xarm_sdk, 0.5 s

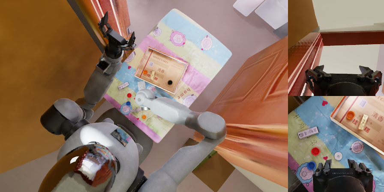R 300 74 73, 10 11 -99, 77 -64 0, 48. L 376 234 747, 30 -7 95, 8 -99 -10, 102. Camera 200 -11 1329, 8 6 -99, 65 -76 1
right.set_servo_cartesian([300.1, 73.9, 72.5, 179.9, -8.6, 50.4])
right.set_gripper_position(404)
left.set_servo_cartesian([375.9, 234.2, 746.7, -5.8, -16.9, -173.9])
left.set_gripper_position(850)

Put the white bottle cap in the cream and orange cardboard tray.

right.set_servo_cartesian([301.1, 79.3, 15.8, 180.0, -8.3, 50.0])
right.set_gripper_position(379)
left.set_servo_cartesian([375.8, 234.2, 747.0, -5.9, -16.8, -173.9])
